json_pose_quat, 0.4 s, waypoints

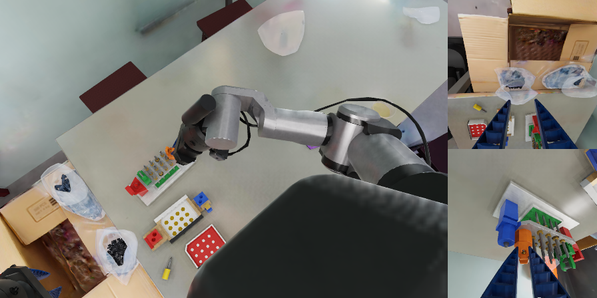R 459 -82 112, 37 34 -87, -63 77 3, 14. L 350 311 190, 15 -5 -99, 99 9 14, 35. Camera 142 -1 886, 28 -23 -93, -64 -76 0
{"right": {"position": [0.459, -0.082, 0.112], "rotation": [0.238, -0.322, 0.911, 0.100], "gripper": 0.014}, "left": {"position": [0.350, 0.311, 0.190], "rotation": [0.070, 0.672, 0.736, 0.033], "gripper": 0.035}}

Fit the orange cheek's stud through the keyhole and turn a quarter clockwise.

{"right": {"position": [0.457, -0.078, 0.111], "rotation": [0.249, -0.192, 0.947, 0.066], "gripper": 0.000}, "left": {"gripper": 0.034}}
